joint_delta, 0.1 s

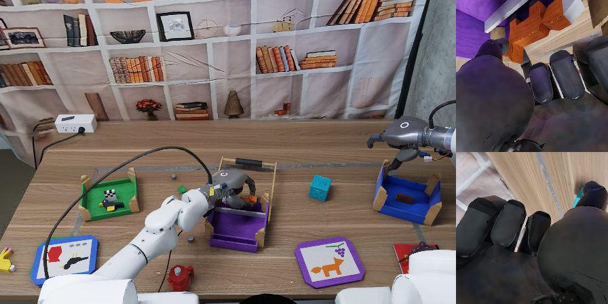R joints -20 -76 -37 -69 -44 52 -3, 594 -417 203, 31 -5 -95, -87 -42 -26, 71, tips -70 -124 233, -69 -209 232, -28 -136 138, -7 -141 132, 7 -152 120. L joints 38 29 42 -90 44 -3 -7, 562 -40 63, 7 -42 -90, 98 -14 14, 15, tips -61 155 218, -62 181 219, -32 148 126, -15 158 120, 5 162 111. Camera -182 47 963, 73 -2 -68, -4 -100 -1

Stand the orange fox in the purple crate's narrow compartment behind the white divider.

R500500500500500500500501t500500500i500501500 L501501499501499499502485t500500500i500499500
